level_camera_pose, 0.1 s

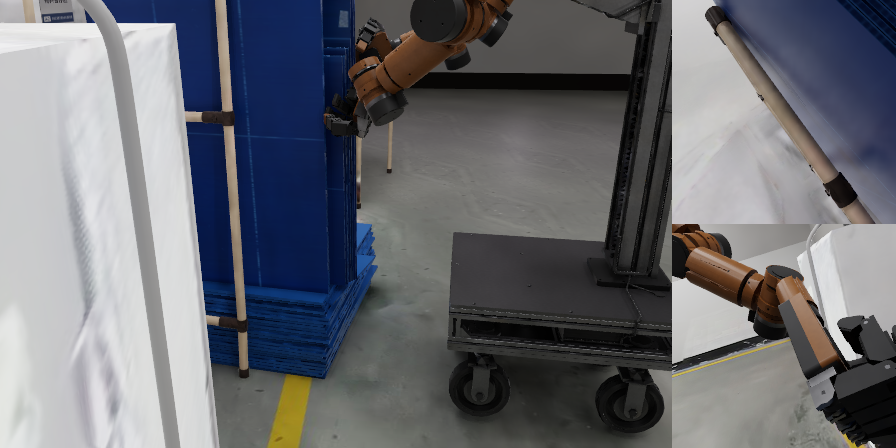R 38 199 1878, -24 8 -97, 48 -85 -19, 141, tips -88 -47 166, -174 -199 126, -151 -223 122, -37 -91 43, -19 -109 36. L -33 321 1760, -97 0 23, 23 -11 97, 0, tips -103 88 133, -84 93 128, -43 76 100, -37 91 43, -18 109 35. Base. Camera 1162, 0 34 94, 100 0 0
R510550720476508403548415481141t500500500i500500500m500500500r500500500l500500500 L492580690403500523523489597000t500500500i500500500m500500500r500500500l500500500 B500500500

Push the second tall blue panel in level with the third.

R510550720476508403548414481140i499499499m500500499r500500499 L491580690403500523523489597000t501500500i499501500
